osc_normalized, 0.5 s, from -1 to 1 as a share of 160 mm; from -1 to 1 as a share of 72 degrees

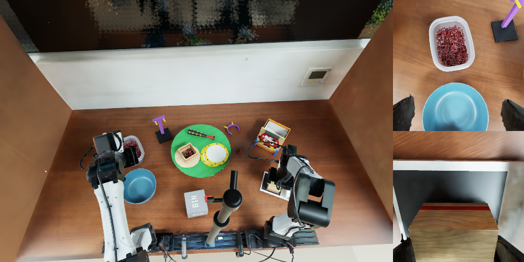R 229 -323 34, -1 0 -100, -41 -91 0, 55. L 274 323 293, 61 15 -78, 26 -96 2, 75. Camera -106 41 1012, 55 0 -83, -3 -100 -2

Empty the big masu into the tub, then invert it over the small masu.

[0.000, 0.000, 0.000, 0.001, -0.006, 0.000, -0.58, 0.000, 0.000, 0.000, 0.000, 0.000, 0.000, -0.59]
